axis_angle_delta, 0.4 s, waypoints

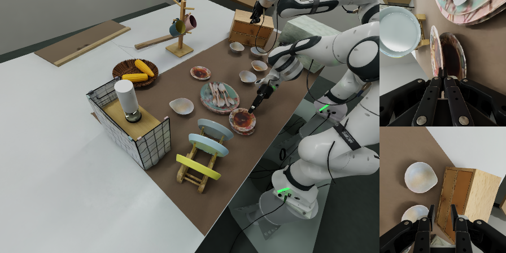R 734 -260 259, 38 -41 -83, 57 -61 56, 30. L 358 265 61, -4 89 -45, -1 -45 -89, 3. Camera 263 988 723, 31 -50 -81, -74 -66 11

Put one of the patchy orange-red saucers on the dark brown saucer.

right position: 0.0 0.0 0.0; gripper: 2.9
left position: -0.8 0.2 -2.5; rotation: 0.30 -0.61 0.73 1.8; gripper: 0.0
